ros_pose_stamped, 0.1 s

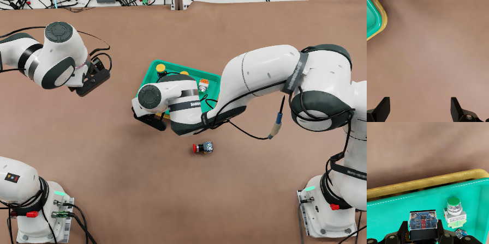R 347 62 118, 44 -6 -90, 43 89 15, 42. L 384 339 223, 19 9 -98, -63 78 -5, 79. Camera -242 -20 1168, 43 1 -90, -2 -100 -2
right_pose: {position: {x: 0.3475, y: 0.0620, z: 0.1175}, orientation: {x: 0.231, y: 0.946, z: 0.025, w: 0.225}}
right_gripper: {position: 0.0418}
left_pose: {position: {x: 0.3840, y: 0.3387, z: 0.2229}, orientation: {x: -0.334, y: 0.936, z: 0.009, w: 0.107}}
left_gripper: {position: 0.0795}

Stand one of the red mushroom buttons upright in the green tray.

right_pose: {position: {x: 0.3862, y: 0.0273, z: 0.1005}, orientation: {x: 0.158, y: 0.919, z: -0.059, w: 0.356}}
right_gripper: {position: 0.0014}
left_pose: {position: {x: 0.3837, y: 0.3388, z: 0.2228}, orientation: {x: -0.334, y: 0.937, z: 0.009, w: 0.107}}
left_gripper: {position: 0.0801}
